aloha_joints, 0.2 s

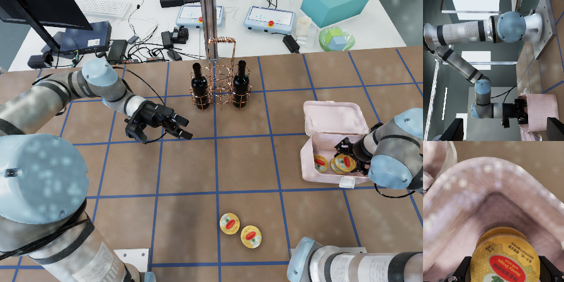R joints 55 -85 133 -140 -89 22, 406 -489 48, 0 0 -100, -83 -55 0, 72. L joints -84 -122 -86 -150 35 -92, 460 74 255, -47 -89 0, 0 0 -100, 88. Camera 183 -16 789, 41 4 -91, -2 -100 -5
[-1.462, -2.137, -1.504, -2.620, 0.617, -1.613, 1.00, 0.956, -1.481, 2.326, -2.437, -1.560, 0.378, 0.82]

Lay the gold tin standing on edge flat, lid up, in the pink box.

[-1.462, -2.137, -1.504, -2.620, 0.617, -1.613, 1.00, 0.957, -1.468, 2.332, -2.453, -1.560, 0.377, 0.36]
